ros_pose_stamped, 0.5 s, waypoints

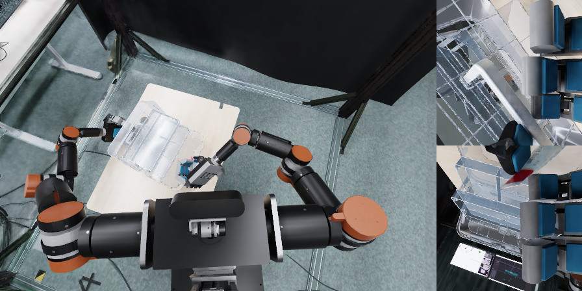R 296 94 227, 80 53 -30, 53 -84 -10, 0, tips -98 -72 131, -85 -90 120, -50 -86 90, -26 -102 85. L 496 381 127, -54 -79 29, -5 -31 -95, 0, tips -101 75 129, -86 94 121, -47 85 85, -23 101 74. Camera -9 -26 1222, 35 -1 -94, -4 -100 -1
right_pose: {position: {x: 0.2958, y: 0.0942, z: 0.2266}, orientation: {x: -0.781, y: -0.194, z: -0.559, w: 0.200}}
right_gripper: {position: 0.0000}
right_thumb: {thumb_x: -0.0983, thumb_y: -0.0721, thumb_z: 0.1311}
right_index: {index_x: -0.0852, index_y: -0.0899, index_z: 0.1199}
right_middle: {middle_x: -0.0497, middle_y: -0.0865, middle_z: 0.0898}
right_ring: {ring_x: -0.0258, ring_y: -0.1022, ring_z: 0.0852}
left_pose: {position: {x: 0.4959, y: 0.3808, z: 0.1272}, orientation: {x: -0.211, y: -0.558, z: 0.781, w: 0.185}}
left_gripper: {position: 0.0000}
left_thumb: {thumb_x: -0.1008, thumb_y: 0.0746, thumb_z: 0.1294}
left_index: {index_x: -0.0861, index_y: 0.0943, index_z: 0.1208}
left_middle: {middle_x: -0.0474, middle_y: 0.0854, middle_z: 0.0853}
left_ring: {ring_x: -0.0233, ring_y: 0.1006, ring_z: 0.0743}

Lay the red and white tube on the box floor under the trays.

right_pose: {position: {x: 0.2957, y: 0.0942, z: 0.2267}, orientation: {x: -0.781, y: -0.195, z: -0.559, w: 0.200}}
right_thumb: {thumb_x: -0.0989, thumb_y: -0.0717, thumb_z: 0.1314}
right_index: {index_x: -0.0856, index_y: -0.0905, index_z: 0.1204}
right_middle: {middle_x: -0.0497, middle_y: -0.0866, middle_z: 0.0902}
right_ring: {ring_x: -0.0258, ring_y: -0.1023, ring_z: 0.0853}
left_pose: {position: {x: 0.4876, y: 0.3546, z: 0.1277}, orientation: {x: -0.232, y: -0.550, z: 0.773, w: 0.215}}
left_thumb: {thumb_x: -0.1008, thumb_y: 0.0739, thumb_z: 0.1299}
left_index: {index_x: -0.0860, index_y: 0.0941, index_z: 0.1206}
left_middle: {middle_x: -0.0474, middle_y: 0.0854, middle_z: 0.0854}
